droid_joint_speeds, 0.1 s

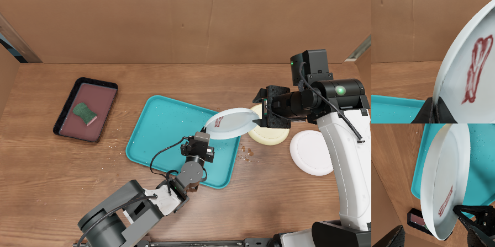R joints 5 96 106 -79 -21 97, 361 -162 295, 31 37 -88, -95 3 -32, 51. L joints -49 106 34 69 -32 -6, 355 -27 171, 95 -29 -5, -29 -95 9, 3. Camera 77 46 859, 40 -2 -91, -2 -100 1

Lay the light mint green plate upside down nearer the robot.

[0.00, 0.00, -0.02, 0.02, 0.00, 0.00, 0.47, 0.01, -0.01, 0.00, -0.01, 0.01, 0.00, 1.00]
